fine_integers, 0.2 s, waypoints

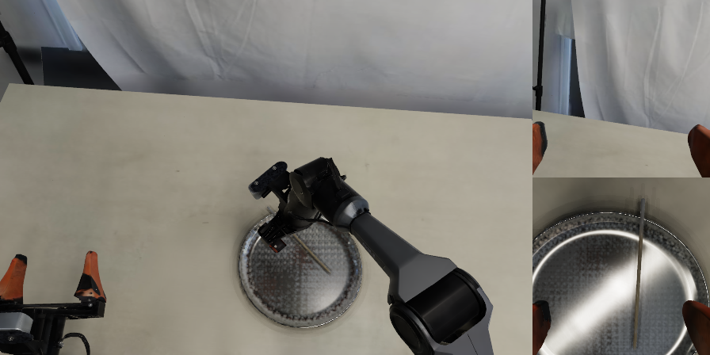R 343 -36 112, 10 10 -99, 73 -68 1, 100. L 182 320 271, 99 9 8, 8 -99 11, 100. Camera -14 7 911, 50 1 -87, 7 -100 3
34342,-3620,11239,-28307,-12283,-1989,9980,18249,31995,27059,21129,2049,22944,9980

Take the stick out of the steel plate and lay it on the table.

34114,-2928,10684,-28089,-12744,-1582,9980,18249,31994,27061,21128,2049,22945,9980
